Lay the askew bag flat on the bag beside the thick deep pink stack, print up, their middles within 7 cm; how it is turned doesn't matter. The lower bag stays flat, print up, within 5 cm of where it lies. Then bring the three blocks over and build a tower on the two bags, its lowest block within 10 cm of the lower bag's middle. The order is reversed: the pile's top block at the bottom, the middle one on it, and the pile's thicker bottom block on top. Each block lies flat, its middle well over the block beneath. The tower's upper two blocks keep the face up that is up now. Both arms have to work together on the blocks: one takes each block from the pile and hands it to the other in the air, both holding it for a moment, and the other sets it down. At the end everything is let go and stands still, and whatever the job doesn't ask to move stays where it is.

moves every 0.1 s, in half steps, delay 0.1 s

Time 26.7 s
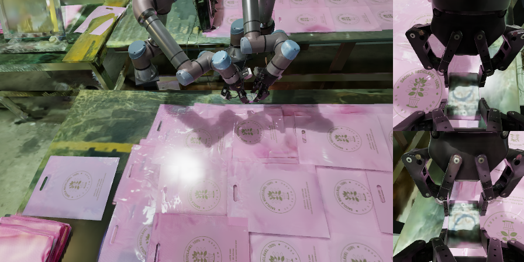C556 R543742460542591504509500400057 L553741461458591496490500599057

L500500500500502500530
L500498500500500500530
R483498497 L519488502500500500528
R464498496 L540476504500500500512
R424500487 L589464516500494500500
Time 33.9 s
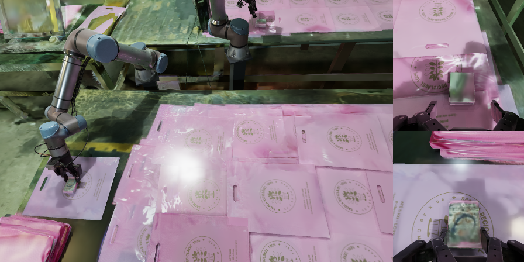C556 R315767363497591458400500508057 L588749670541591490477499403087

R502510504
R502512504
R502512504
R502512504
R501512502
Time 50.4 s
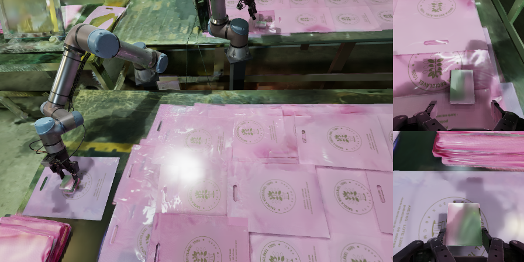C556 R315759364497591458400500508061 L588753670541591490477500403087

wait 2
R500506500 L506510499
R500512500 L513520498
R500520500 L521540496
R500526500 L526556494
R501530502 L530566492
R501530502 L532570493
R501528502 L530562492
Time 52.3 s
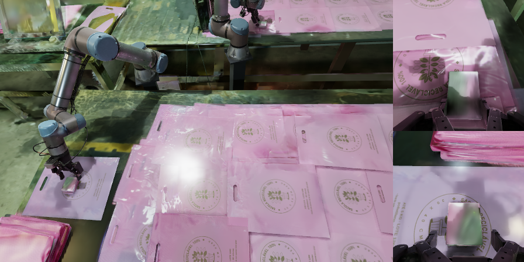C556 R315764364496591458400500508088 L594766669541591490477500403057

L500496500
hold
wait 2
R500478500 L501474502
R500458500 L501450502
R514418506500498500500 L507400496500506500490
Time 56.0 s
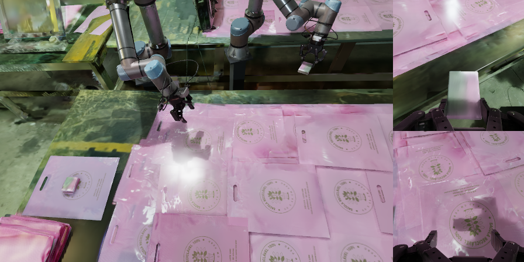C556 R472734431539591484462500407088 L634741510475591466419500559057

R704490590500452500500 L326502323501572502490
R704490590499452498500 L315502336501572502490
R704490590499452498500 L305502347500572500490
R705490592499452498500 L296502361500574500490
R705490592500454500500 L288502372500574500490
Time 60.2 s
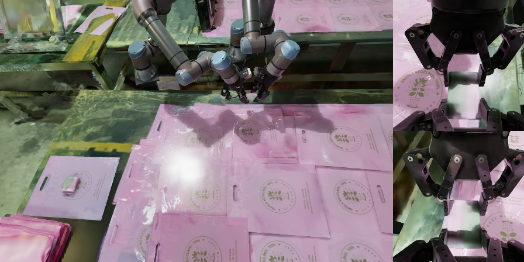C556 R543742460542590504510500400057 L553741461458591496491500600057

R500502500501500502460
hold
hold
hold
hold
hold
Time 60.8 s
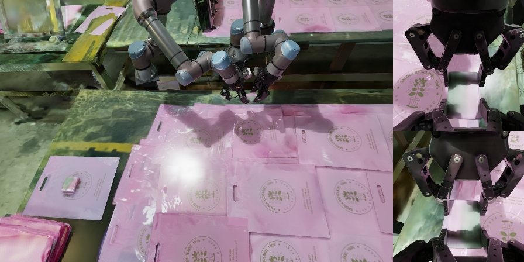C556 R543742460542591504510500400057 L553741461458591496491500600057

hold
L500500500500500500530
L500500500500500500530
L500500500500500500530
L500498500500500500530
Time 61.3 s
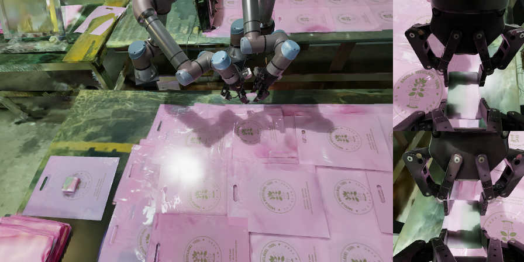C556 R543742460542591504510500400057 L553741461458591496491500600058

R479502497 L517486503500500500528
R456500493 L536474504500500500512
R405500480500504500490 L564450506
R363496468499508498490 L587430508
R326494448499522498490 L601414510
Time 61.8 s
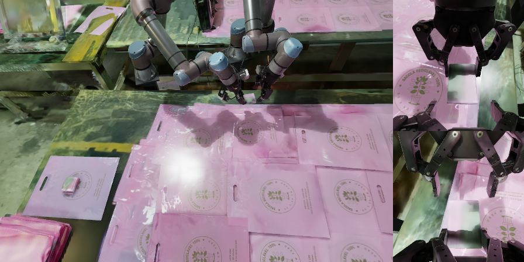C556 R538743459541591504509501400057 L557738461458591496491500600087

R302494431499532498490 L608404511
R287494419499542498490 L598410509
R281494411499550498490 L585420509
R277494408500554500490 L561444505
R276494406500556500490 L538464505
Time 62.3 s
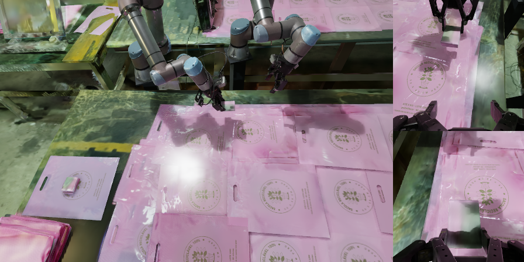C556 R506742447542591496490501401057 L572724463458591496491500600087

R275494405500556500490 L521480503
R274494403500556500490 L512490501
R274494403498556501490 L507496501
R274494403498556501490 L504498500
R273494404498556501490
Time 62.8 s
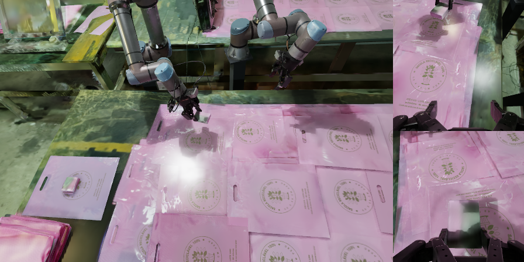C556 R472742432539591484461500408057 L575722463458591496491500600087

R273494404500556500490
R273494404500558500490
R273494404500558500490
R273496404500558500490
R273496404498556501490
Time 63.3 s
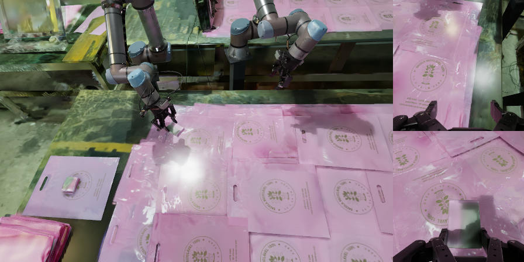C556 R438741417532591474436500423057 L575721463458591496491500600087

R272496402498556501490
R271496400498556501490
R271494400497556499490
R271494400499556498490
R272494402499556498490
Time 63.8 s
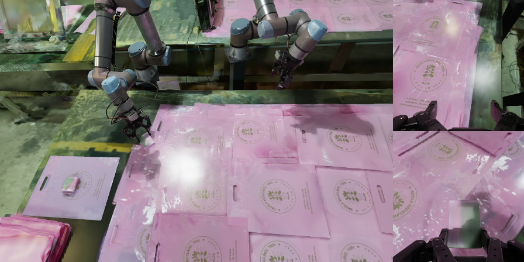C556 R408741404524591466418500443057 L575721463458591496491500600087

R272494402500558500490
R272496402500558500490
R270496403500558500490
R270496403500556500490
R270496403500556500490
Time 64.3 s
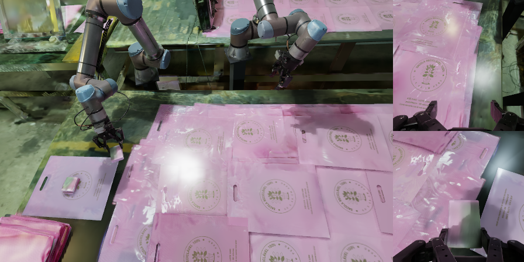C556 R370740387512591460404500472057 L575722463458591496491500600087

R270496403500556500490
R270498403500556500490
R276520406498550501490
R282542410498542501490
R314566423498530501490
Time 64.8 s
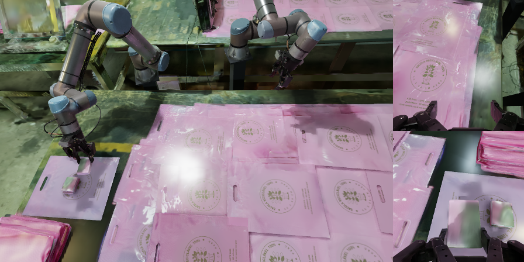C556 R337741373500591458400500500057 L575722463458591496491500600087

R342586436500520500490
R382580452500510500490
R413572465
R445550479
R467530488
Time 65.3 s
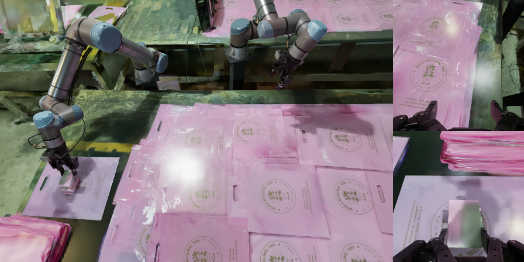C556 R317753365497591458400500508057 L575722463458591496491500600087

R483516493
R491506496
R496502497
hold
hold
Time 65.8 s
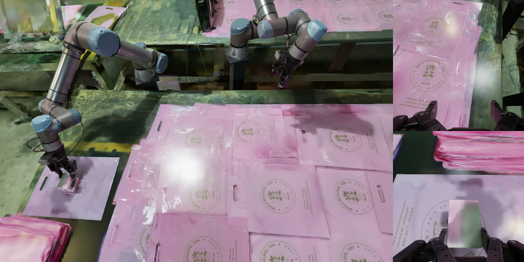C556 R314755364497591458400500508057 L575722463458591496491500600087

R503496501
R503496501
R503496501
R503496501
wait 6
R498508501
R498514501
R498522501
R497528499
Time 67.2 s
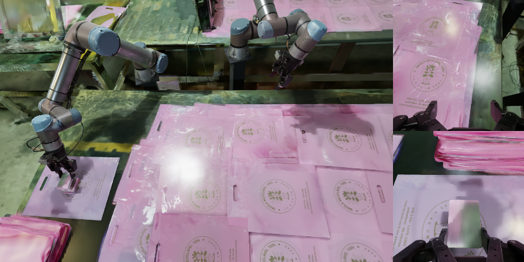C556 R315755364497591458400500508057 L575722463458591496491500600087

R498532501
R498532501
R498528501
R500524500
R500518500500500500531
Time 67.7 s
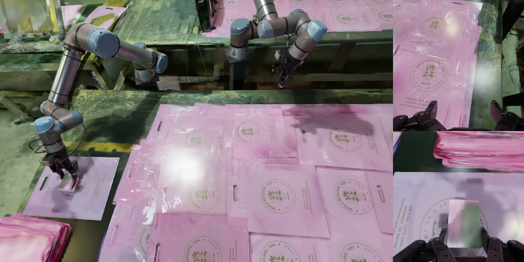C556 R315758364497591458400500508057 L575722463458591496491500600087

R498514501500500500531
R498510501500500500531
R498508501500500500531
R498506501500500500524
R498506501500500500510
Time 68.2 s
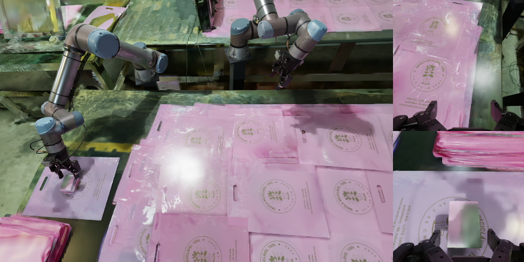C556 R315759364497591458400500508088 L575722463458591496491500600087

R500506500
R500504500
hold
hold
hold
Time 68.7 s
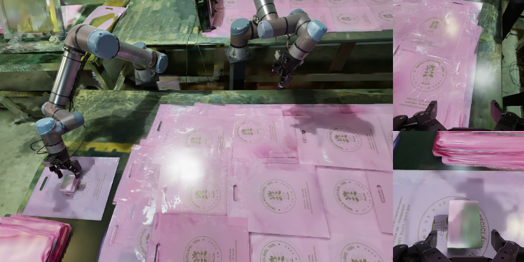C556 R315760364497591458400500508088 L575722463458591496491500600087

hold
R499476503
R499454503
R501410515
R502368526
R504346547
R505336567
R506358571
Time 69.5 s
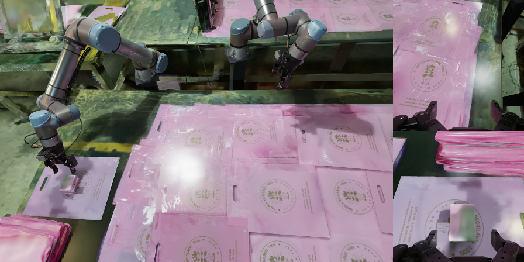C556 R315747367497591458400500508088 L575722463458591496491500600087

R507382568
R506418548
R505448531
R504470516
R502482508
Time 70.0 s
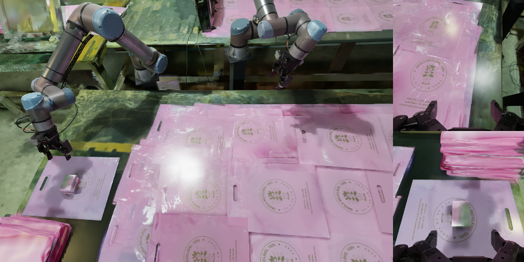C556 R315731376497591458400500508088 L575722463458591496491500600087

R502490504
R501492502
hold
hold
hold
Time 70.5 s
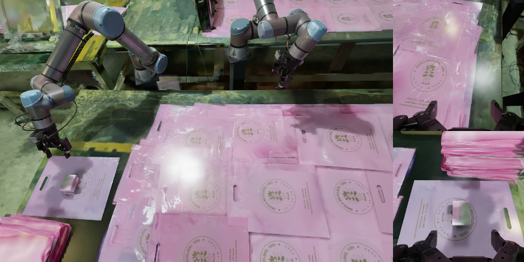C556 R316730376497591458400500508088 L575722463458591496491500600087

hold
hold
hold
hold
hold
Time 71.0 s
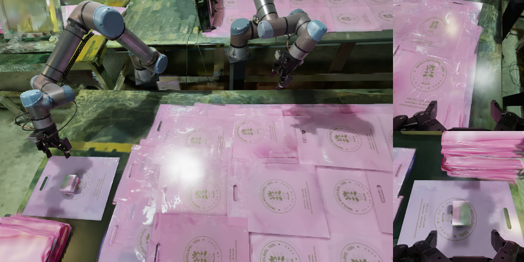C556 R316730376497591458400500508088 L575722463458591496491500600087

hold
hold
hold
hold
hold
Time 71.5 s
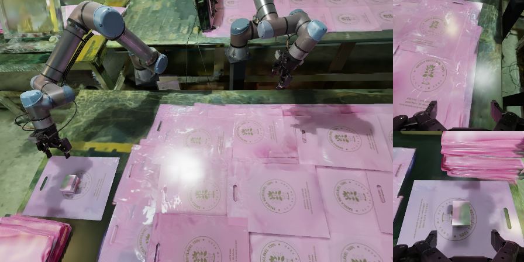C556 R316730376497591458400500508088 L575722463458591496491500600087

hold
hold
hold
hold
hold
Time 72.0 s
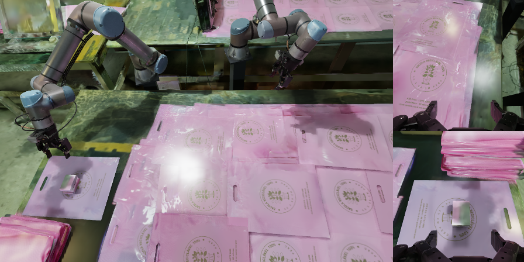C556 R316730376497591458400500508088 L575722463458591496491500600087

done
